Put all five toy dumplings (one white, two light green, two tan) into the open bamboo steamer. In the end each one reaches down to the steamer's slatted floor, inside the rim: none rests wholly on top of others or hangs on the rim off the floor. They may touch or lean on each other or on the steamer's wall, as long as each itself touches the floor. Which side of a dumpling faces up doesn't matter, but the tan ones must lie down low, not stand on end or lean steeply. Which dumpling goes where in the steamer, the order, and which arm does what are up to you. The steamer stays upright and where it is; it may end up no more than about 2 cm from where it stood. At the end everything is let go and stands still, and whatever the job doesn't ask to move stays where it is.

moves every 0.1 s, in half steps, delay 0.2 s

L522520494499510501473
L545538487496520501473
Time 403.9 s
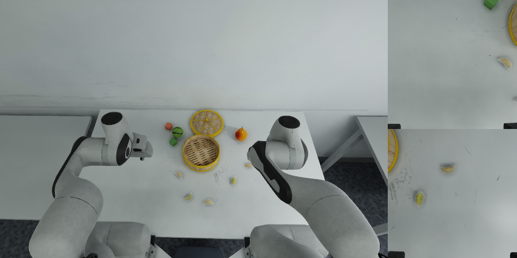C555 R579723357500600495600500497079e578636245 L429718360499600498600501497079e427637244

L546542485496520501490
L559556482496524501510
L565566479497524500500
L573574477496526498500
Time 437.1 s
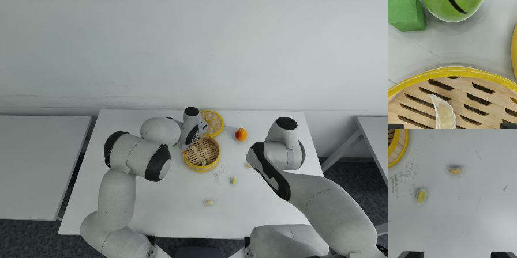C555 R578728359500600496599501515051e579634249 L495775414500600500570500571076e454653330

R502568544500462500500 L406446426
R503552536500472497500 L425462435499506499500
R503552536500472497500 L427464437500506497500
R501552540500468497500 L424464437500508497500
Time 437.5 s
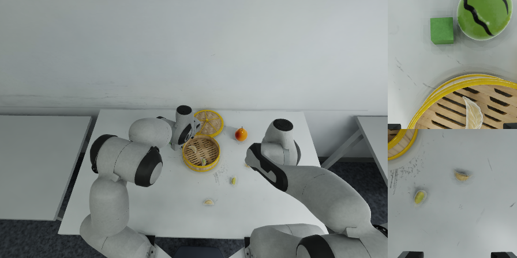C555 R577736364499600496595502532051e580631258 L485766408499600500569501573078e448645322

R499556544501464499500 L415462434502508496500
R502546538501472499500 L431468444503508497500
R502546541500472497500 L428466441503506497500
R502548544500468497500 L426464440504506496500
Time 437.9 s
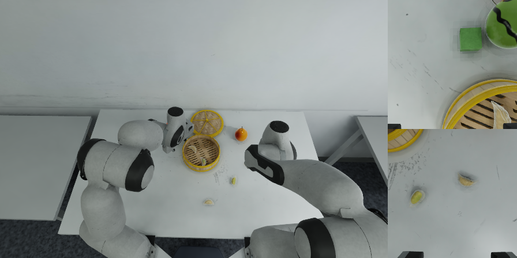C555 R577742367500600497589502545051e580630266 L475763402499600498569502573078e443640316

R502550550500464497500 L418462434504508496500
R502542544500472497500 L433468444504508496500
R504544543500472497500 L428466441504508496500
R503546545500468497500 L425466438504506496500
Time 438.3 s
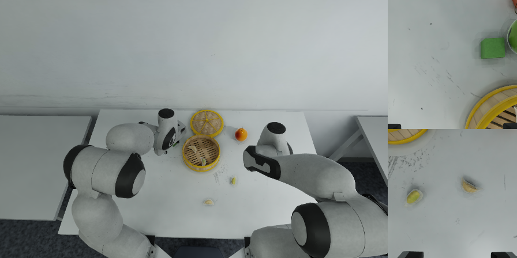C555 R576748370500600497582502557051e580629274 L466759397498600498569503573078e438636310

R503548545501464499500 L418464434504506496500
R502540541501472499500 L435470443503506494500
R502542541501472499500 L434468439503508494500
R501544543501468499500 L430468434503508497500
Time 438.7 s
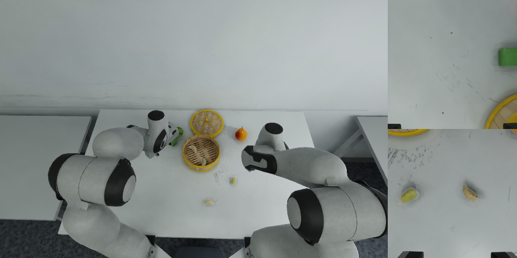C555 R576754373500600497573502569051e580629282 L456756392499600499568502573078e434633302

R501544543501466499500 L427468434503508497500
R501550545500460500500 L420464430503506497500
R499552547500456500500 L419464428502506496500
R498546542501464501500 L435468435502508496500
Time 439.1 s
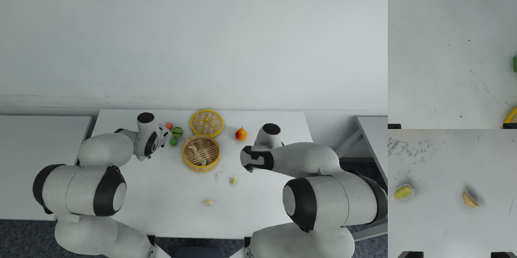C555 R576758376501600498561501579051e579630290 L446752387499600499569502573078e429631295

R498544542501464501500 L442472439502508496500
R497542541501464501500 L450476442503508497500
R497536538501466501500 L457480447503508497500
R495534537503468503500 L461482451503508497500
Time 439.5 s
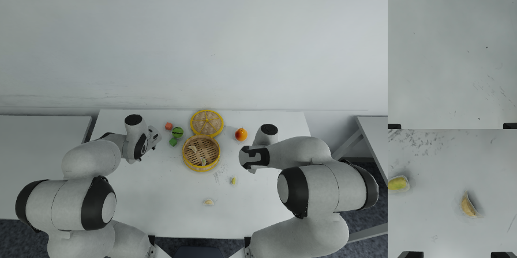C555 R577764379502600498544501590051e578632297 L436748381499600499568502573078e425630286

R494532532503468503500 L467484454503508497500
R493530531503470503500 L471486459503506497500
R493526528501474501500 L476490462502506496500
R493526528503472503500 L478492464502508496500
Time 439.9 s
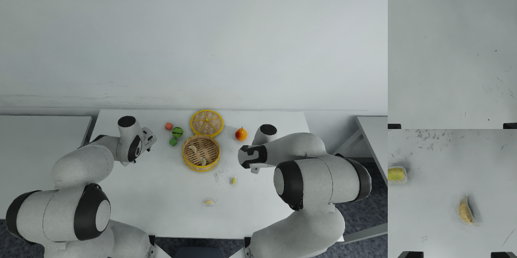C555 R577767381502600498527501596051e577633302 L431746377499600499568501573078e423630280

R493526531503466503500 L479492465502508496500
R494526529503468503500 L480492466503508497500
R496526528503462503500 L486494470503508497500
R499526528503456503500 L492494470503508497500
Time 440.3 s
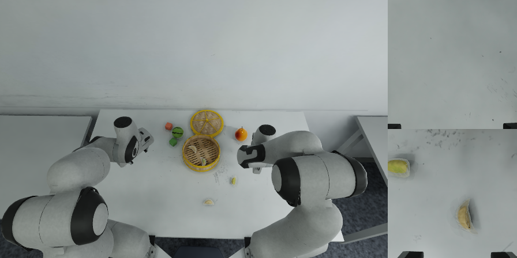C555 R576769382501600498513501599051e576634305 L428745376499600499568501573078e422630278

R502522526503466503500 L494496473503508497500
R502518523503480503500 L494496473503508497500
R500514521501492501500 L496498474503506497500
R499512520 L496498474503506497500
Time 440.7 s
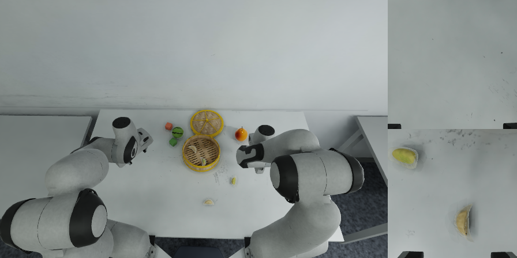C555 R576771383501600499494501600051e576635307 L427745375499600499569501573078e421630276

R499512520 L495496477503506497500
R499512520 L498496483
R501512518 L500496492
R501510513
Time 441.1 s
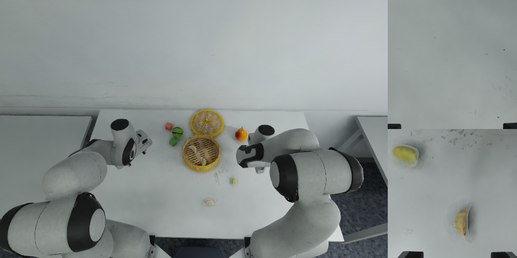C555 R575771384501600499492501600051e576635308 L427745373500600499570500571078e421630274

R501506507 L504502504
L504504507
L503506506
R500494497 L501506507
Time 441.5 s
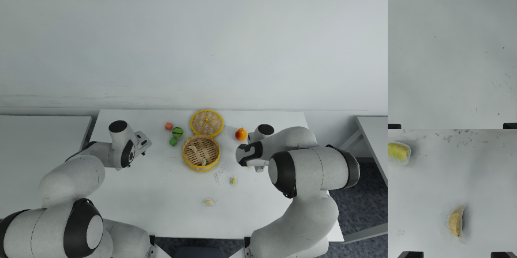C555 R576773386501600499492501600051e576636311 L427744371501600501571499570078e420630271

R500494497 L500506506
R500494497 L500506506
R500494497 L500506506
R500494497 L501506504
R500494497 L501504504
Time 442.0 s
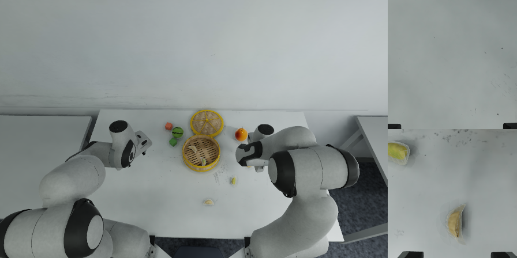C555 R576773386501600499492501600051e576636311 L427744372501600501571499570078e421630271

R500494497 L501502504
R500494497 L501500504
R500494497 L501496504
R500494497 L501496504
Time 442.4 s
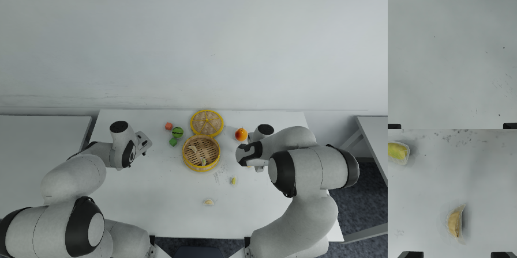C555 R576773386501600499492501600051e576636311 L427745372500600500571499570078e421630272

R500496494 L501496504
R500498494
R500500494
R500502492
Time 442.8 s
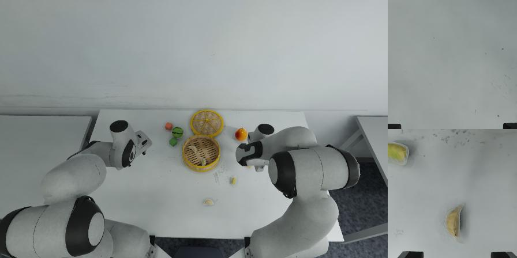C555 R576772387501600500492500600051e576636310 L427744372500600501571499570078e421630272

R500502492
R500502494
hold
hold
R496524498
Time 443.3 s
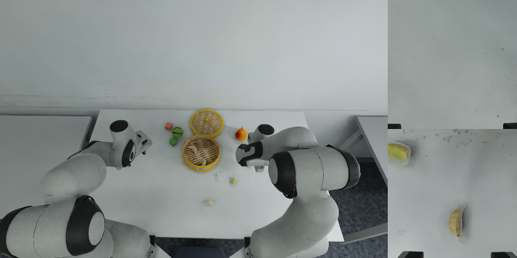C555 R576773386501600499492501600051e576636310 L427744372500600501571499570078e421630272

R493552498
R492572500
R490584504
R491580508
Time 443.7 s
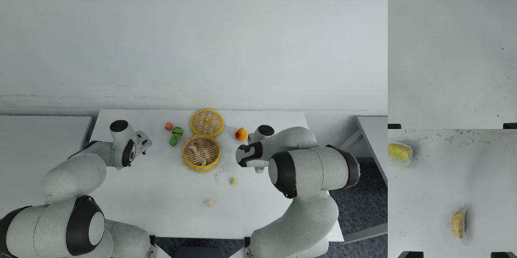C555 R575774385500600499492501600051e576637311 L427744372501600500571499571078e421630272

R495574513
R498566515
R499556520
R499546523
